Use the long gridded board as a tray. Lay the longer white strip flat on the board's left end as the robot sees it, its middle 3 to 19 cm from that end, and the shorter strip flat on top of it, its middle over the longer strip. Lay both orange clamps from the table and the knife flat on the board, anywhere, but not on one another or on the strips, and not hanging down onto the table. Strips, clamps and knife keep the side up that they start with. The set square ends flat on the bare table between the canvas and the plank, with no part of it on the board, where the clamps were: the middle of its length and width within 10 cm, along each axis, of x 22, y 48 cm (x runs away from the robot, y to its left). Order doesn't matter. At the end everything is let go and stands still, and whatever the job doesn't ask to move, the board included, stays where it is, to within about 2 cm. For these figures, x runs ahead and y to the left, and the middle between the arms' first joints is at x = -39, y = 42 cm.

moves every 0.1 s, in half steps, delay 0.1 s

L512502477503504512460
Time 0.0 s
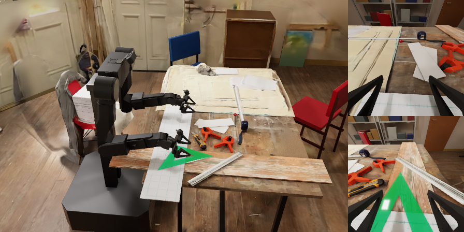C534 R524783583593535493492502400099e403782583 L537786695592537491490499400099e419783717

R502494496 L523506455506510521460
R502494496 L539490435508514521460
R502496496 L545488431508514523478
L541500427507514525494
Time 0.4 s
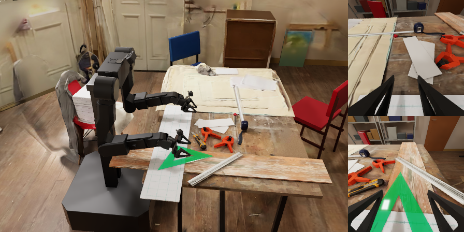C534 R524783583593535493492502400099e403782583 L540786688585551488485503401047e427783715

L538506426507514527500
L539506428509512527500
L541504427509514527500
L538506424507514527500
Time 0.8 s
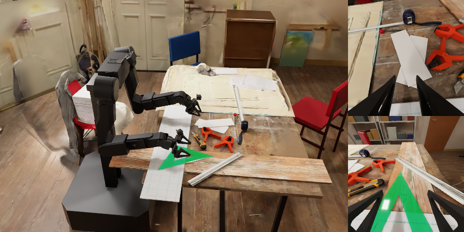C534 R524783583593535493492502400099e403782583 L546787676572568486476505403044e442781710

L539506428507514527500
L538506426509514529500e593468470
L539506428509514529500e596460472
L538506426509516529500
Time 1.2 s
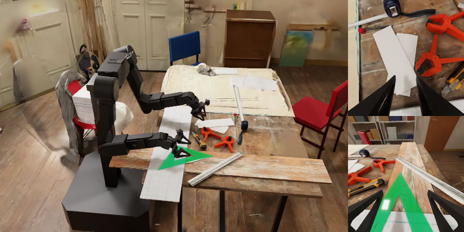C534 R524783583593535493492502400099e403782583 L552788664556582486466507406044e458776704

L535508428507514531500
L532510422507514531500
L532508426509514529500
L521506450504510520500e563452483
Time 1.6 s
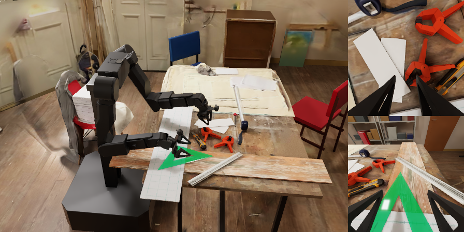C534 R524783583593535493492502400099e403782583 L558788653538592487458505410044e474768698

L515508456504508518500e557452490
L515514470512508519500
L522510478510506519500
L517500474503506514500
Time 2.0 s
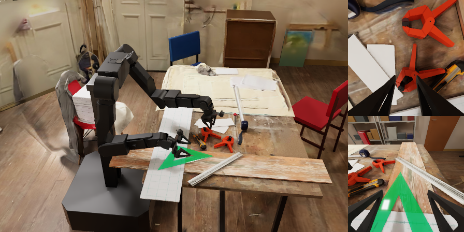C534 R524783583593535493492502400099e403782583 L562790645525596489452503412044e484760694

L506508465501506510500e533464486
L503516474501504510500e528468495
L507516491507504505500
L512510495503500506500
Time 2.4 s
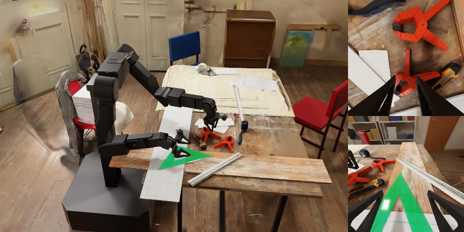C534 R524783583593535493492502400099e403782583 L563791640519598490449501414044e490754692

L509510491503500506500
L509508487503502506500
L506504479e523470494
L502500480e520476498
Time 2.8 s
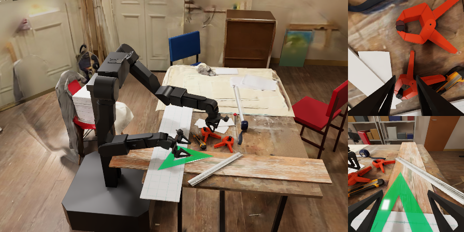C534 R524783583593535493492502400099e403782583 L564794640516598490449500414044e492751691

L506498499506502499500
L507500507
L507498507
L507496507
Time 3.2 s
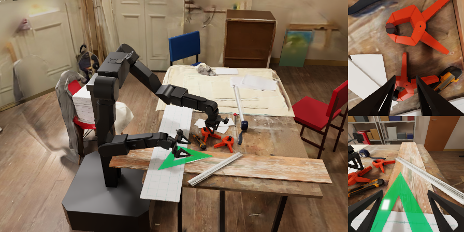C534 R524783583593535493492502400099e403782583 L564794637515598490447500415044e494749691

L507496505
L507496505
L505498506
L502500504
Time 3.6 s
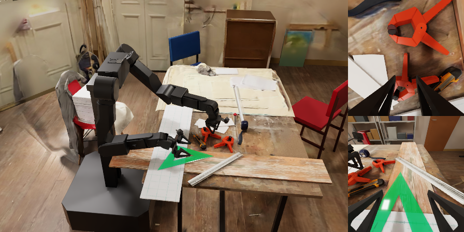C534 R524783583593535493492502400099e403782583 L564793637515598491448500415044e494748691

hold
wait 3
L504526500
L508552499
L502560498
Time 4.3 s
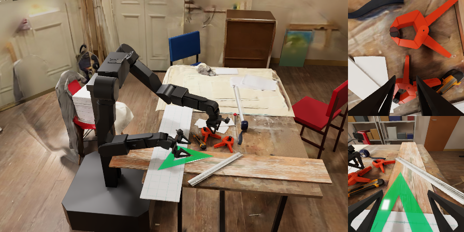C534 R524783583593535493492502400099e403782583 L566796638517598490449500414044e495747690

L495552490
L492524481500504504460
L489506473498504502460
L490502479498504500470
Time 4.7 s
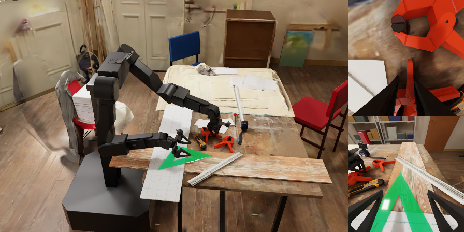C534 R524783583593535493492502400099e403782583 L568803640515598492450500414022e496746690

L490502481498504500488
L490502481498504500488
L490502481500504500488
L490484481
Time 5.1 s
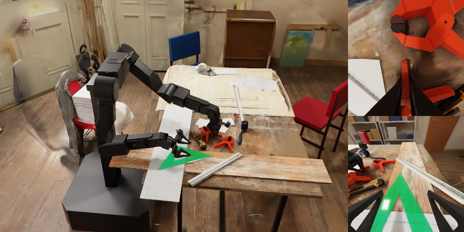C534 R524783583593535493492502400099e403782583 L568803640515598492450500414013e496745689

L492464481
L496448482e503496514
L497442488e506496519
L498442502501502494490
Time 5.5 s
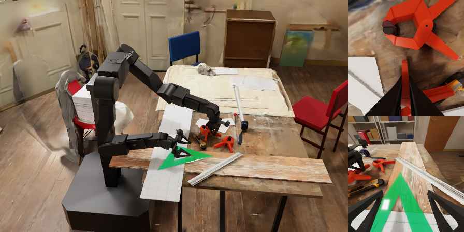C534 R524783583593535493492502400099e403782583 L565798635513599491448499415013e496745689

L500446518499498494490
L501466512
L499490508
L497508512
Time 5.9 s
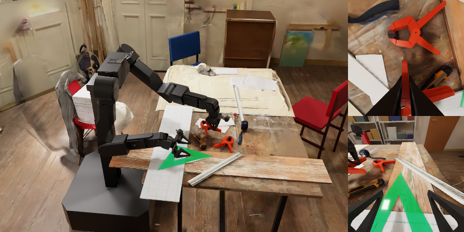C534 R524783583593535493492502400099e403782583 L564788635515598491447500415013e497745691

L497510512
L499508512
L499508512
L499506512
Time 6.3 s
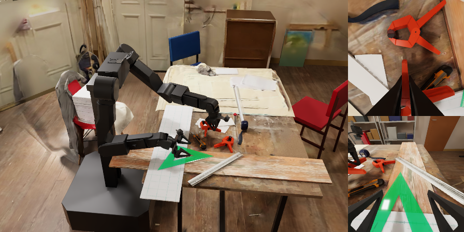C534 R524783583593535493492502400099e403782583 L564789635515598491447500415013e496745691

L499502508
hold
hold
hold
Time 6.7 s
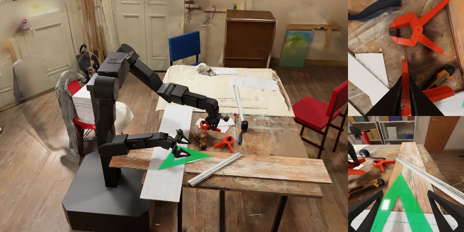C534 R524783583593535493492502400099e403782583 L564790637515598491447500415013e496746693

hold
L474500497500510500490
L445500492500522500490
L426504488500530500490
L424502486500532498490e481526544
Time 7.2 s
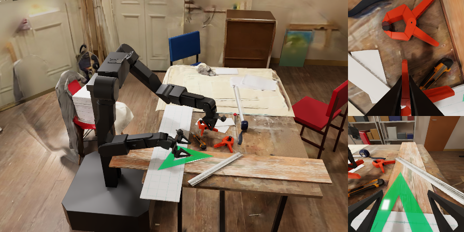C534 R524783583593535493492502400099e403782583 L558790636513599490441500419013e494749696

L428494481498532496490e498502555
L433490493503534494490
L429494493504534496490
L424498486502534498490
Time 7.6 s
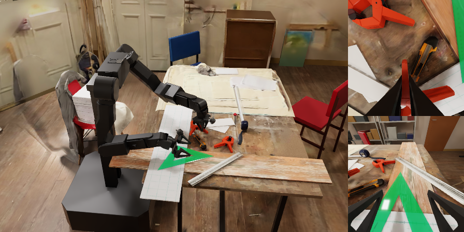C534 R524783583593535493492502400099e403782583 L543790634511598486425499434013e492752705

L420502484502534498490
L420502486500534498490
L418502489500534500490e503490530
L420502488500532500490e509484525
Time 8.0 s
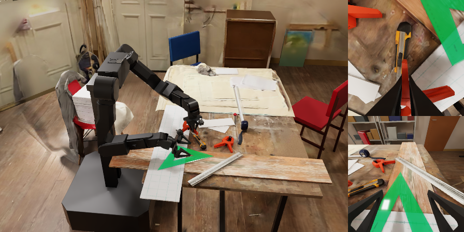C534 R524783583593535493492502400099e403782583 L526790631507598484411499454013e491751711

L455498495502522496490
L469500493500518496490
L469510493500520498490e519474508
L463518496502520500490e523466510
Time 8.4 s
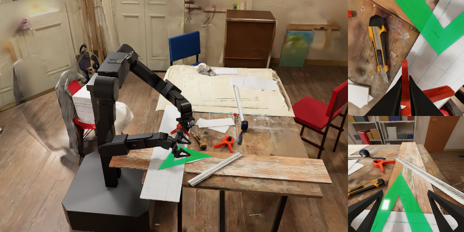C534 R524783583593535493492502400099e403782583 L517792630505598482406498465013e492750714

L486508505506514495490
L508500499501504494490
L508506497e522470500
L504514498e526464497
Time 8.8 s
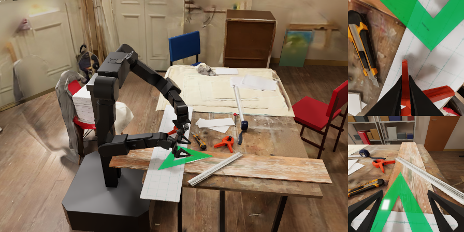C534 R524783583593535493492502400099e403782583 L512796629503598482404498472013e494747715

L511512507506502495490
L515510506
L511510505
L509514505e518472498
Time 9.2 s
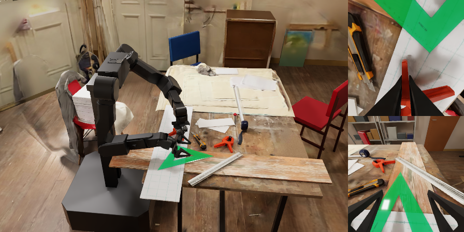C534 R524783583593535493492502400099e403782583 L511798629504598482404499473013e496744715

L507518505e522470496
L515508512506502497490
L521502512
L521502512
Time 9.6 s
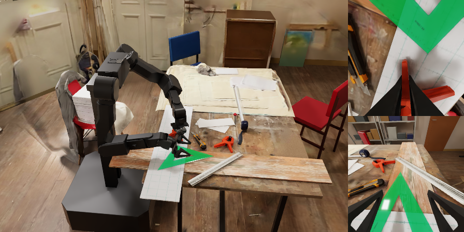C534 R524783583593535493492502400099e403782583 L510800628504598481403499474013e498742715

L521500508
L519500508
L519500508
L515500506
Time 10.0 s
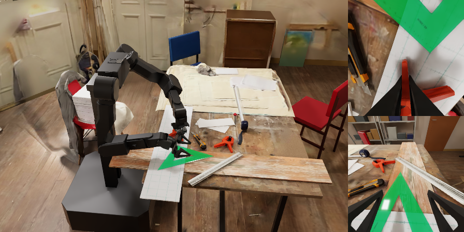C534 R524783583593535493492502400099e403782583 L511800629504598482404499473013e498741715

L508500503
hold
hold
hold
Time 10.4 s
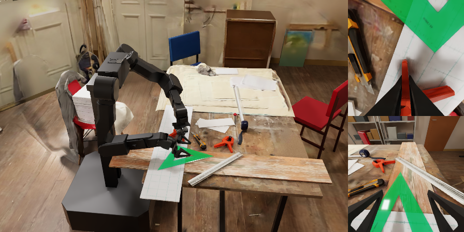C534 R524783583593535493492502400099e403782583 L512800629505598483404500473013e498740715

hold
L500498500500500500519
L500496500500500500519
L500474504500500500517
L501452506e521460510
L522446500502498500526e530446497
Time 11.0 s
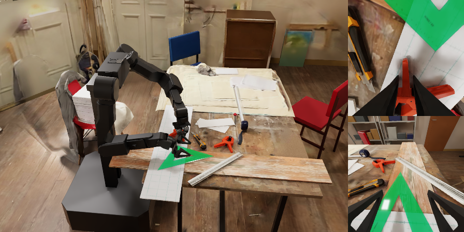C534 R524783583593535493492502400099e403782583 L513799630503599484404498472030e499739715

L539446492506500495526
L548474481508494501516
L553494472509492505500e526462445
L561498465508492503500e527456435
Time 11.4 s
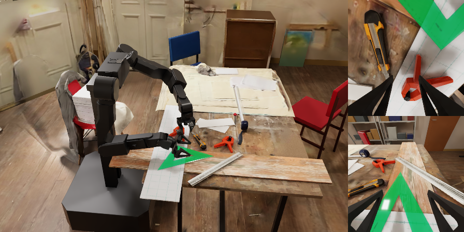C534 R524783583593535493492502400099e403782583 L521792630501599489406497467055e505729712

L570496475512494499500
L538502482506494501500
L526510481506494501500
L524508481506496503500e511472453
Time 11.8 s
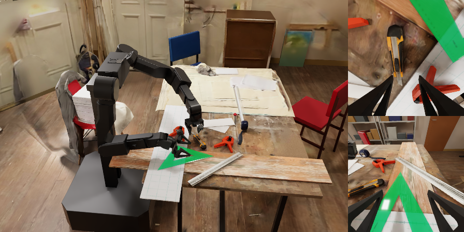C534 R524783583593535493492502400099e403782583 L532791629503600494407500464055e508723704

L530504475506496503500e512462444
L530494483508500497500
L516506484
L503518486502500502500
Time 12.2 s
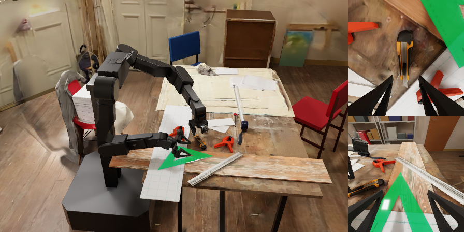C534 R524783583593535493492502400099e403782583 L538791627501600498408500461055e510718698

L498520484
L494520481e501492468
L494522483e501490468
L503516488504502500500
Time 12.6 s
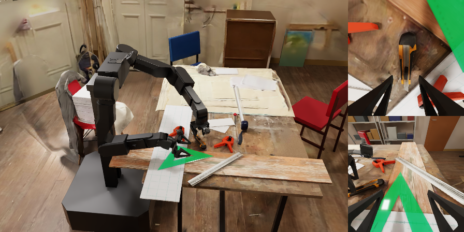C534 R524783583593535493492502400099e403782583 L539795627500600499408499460055e510718695

L504508483
L498504482
L492502483
L488502481
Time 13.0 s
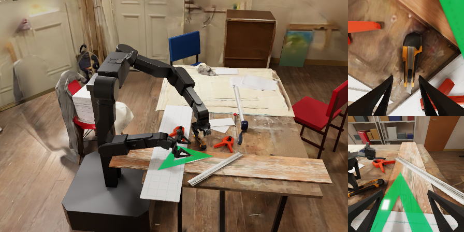C534 R524783583593535493492502400099e403782583 L541796627500600500409500459055e510717692

L488502481
L488502481
L488502481
L488502485
L493502495
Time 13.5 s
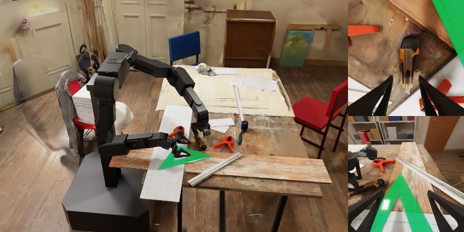C534 R524783583593535493492502400099e403782583 L540796625500600500408500460055e510717691

L496504498
L496504498
L496502498
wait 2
L496520498502496500500
L492540499502494500500
L490550501
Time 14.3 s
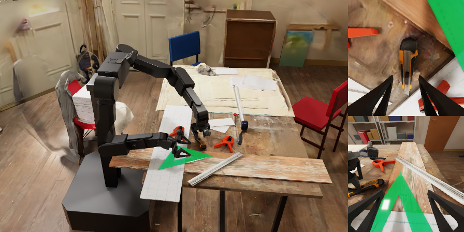C534 R524783583593535493492502400099e403782583 L540797624501600499409500459055e509718690

L491554507
L499532510502496500460
L501514508502498500460
L499508506502500500473
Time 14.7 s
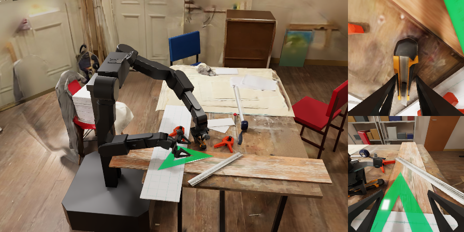C534 R524783583593535493492502400099e403782583 L539803624500600499409499458037e508721688

L501508506502500500485
L500508504500500500485
L501508506502498500485
L507498505
L512490503
L512466503
L511442505
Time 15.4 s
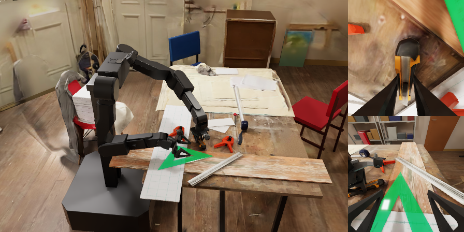C534 R524783583593535493492502400099e403782583 L539803624499600500409500458032e508720688

L501424506
L493412507494502497490
L497434506494504497490
L502462502494504499490e510468517
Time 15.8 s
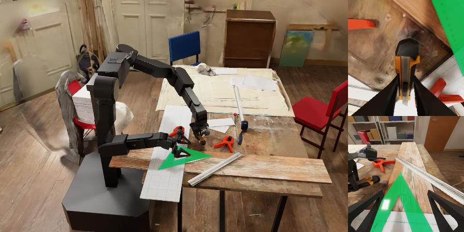C534 R524783583593535493492502400099e403782583 L538794626500600502410500457032e510717692

L504478498e506476503
L510478503
L508478501
L508478499
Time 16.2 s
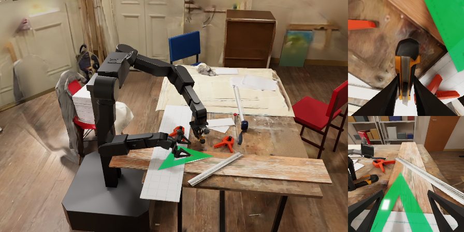C534 R524783583593535493492502400099e403782583 L537793626498600500410499457032e510715693

L508482501
L509490505
L503498506
hold
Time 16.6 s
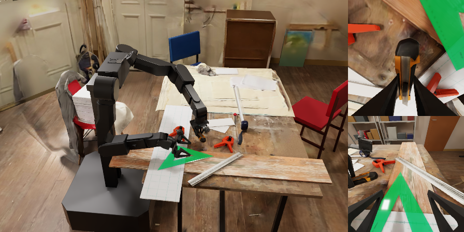C534 R524783583593535493492502400099e403782583 L538790626500600500409500458031e511713694

hold
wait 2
L479500514500506500490
L459500528500514500490
L446502540500520500490
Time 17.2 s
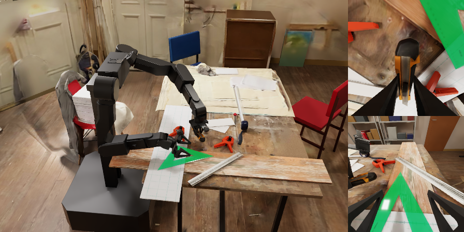C534 R524783583593535493492502400099e403782583 L535790628499600499408499460031e511713698

L442502540502520498490
L438502537500522500490e500482542
L433502535500524500490e500480538
L440498541502522500490
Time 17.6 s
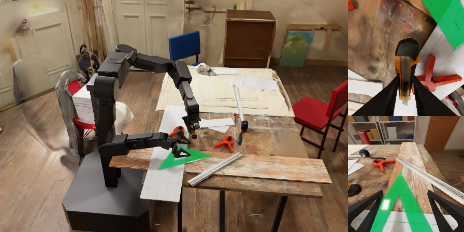C534 R524783583593535493492502400099e403782583 L525791635499600500404499471031e511712707

L442498538500520500490
L442498538500522500490
L440500539500522500490
L442498538500522498490
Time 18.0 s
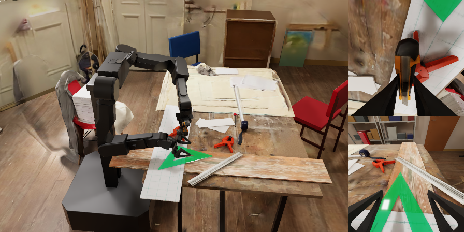C534 R524783583593535493492502400099e403782583 L513790644499600500401499484031e510710716

L440498539500522498490e497484530
L438498539500522500490e497482528
L442498540502522500490
L442502540500520500490
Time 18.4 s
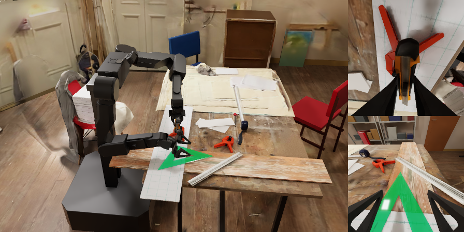C534 R524783583593535493492502400099e403782583 L504790651500600500400500497031e509708721

L440504541500520500490
L458502525500514502490
L466514518500512502490
L471524515498512500490
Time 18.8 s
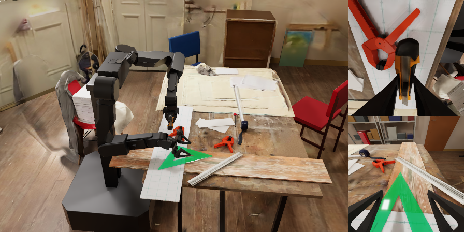C534 R524783583593535493492502400099e403782583 L495790657500600500400500507031e508707726

L466530522500512502490
L472524517502506504490
L475530509
L480532504
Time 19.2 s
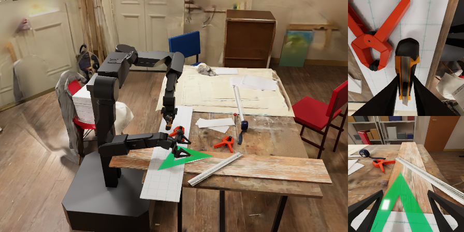C534 R524783583593535493492502400099e403782583 L493793660501600500401501512031e507708728

L484534504
L488532505e491538507
L490530503e489538507
L492532503
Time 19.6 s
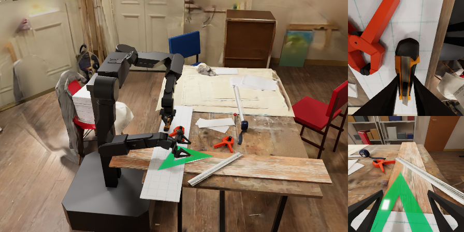C534 R524783583593535493492502400099e403782583 L490796660500600500401500514031e507711728

L502528504
L504524504
L500522504
L496520504
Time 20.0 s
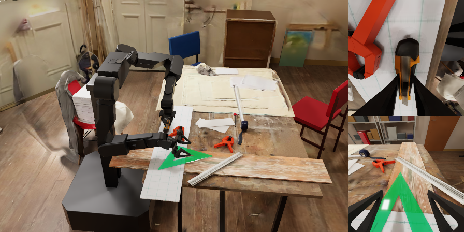C534 R524783583593535493492502400099e403782583 L490798660500600499401500514031e506714728

L498516504
L500516504
L498516504
L500516504
L498512502
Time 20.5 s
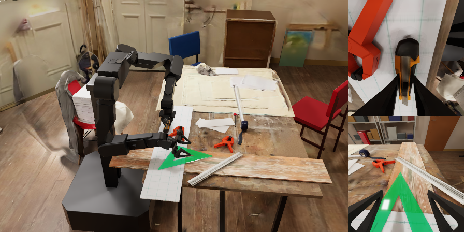C534 R524783583593535493492502400099e403782583 L489800660500600500401500513031e506714728

L500506500
hold
hold
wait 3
L500502500500500500517
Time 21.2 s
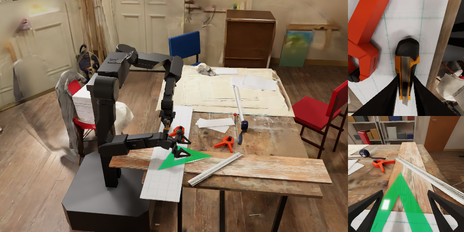C534 R524783583593535493492502400099e403782583 L489800660500600500401500513031e505715728

L502500500500500500517
L506472499500500500514
L506442499
L530438501496516498540
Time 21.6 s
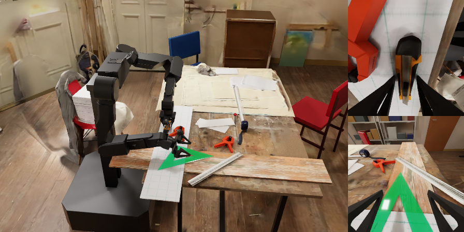C534 R524783583593535493492502400099e403782583 L490800661499600502401498512046e506714728

L559440502494528497540
L579462510497528494540
L594482514501526494521
L598488518501526494510
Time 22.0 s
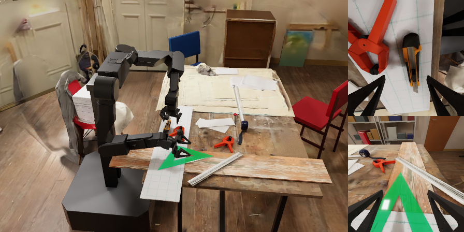C534 R524783583593535493492502400099e403782583 L496793661496600499406497533093e507706729

L598490516501526492500e507468491
L593486508501526492500e508476483
L588486499500526496500
L592482496499528494500
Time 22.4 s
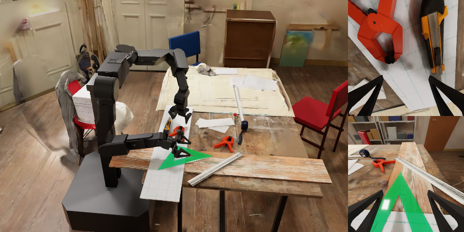C534 R524783583593535493492502400099e403782583 L511794666496600500414497552098e508701728

L598478498499528492500
L595478500499528494500
L592478498497528494500
L590476495497528494500
